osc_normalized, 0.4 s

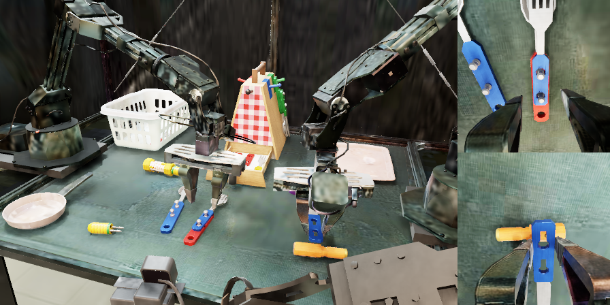R -180 -218 68, -6 1 -100, -18 98 2, 22. L -136 2 54, 0 1 -100, -1 -100 -1, 37. Camera -727 -251 432, 87 29 -40, 32 -95 0

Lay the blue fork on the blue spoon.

[0.000, 0.000, 0.000, 0.000, 0.000, 0.000, 1.00, 0.011, 0.001, -0.099, -0.011, -0.009, -0.017, -0.20]
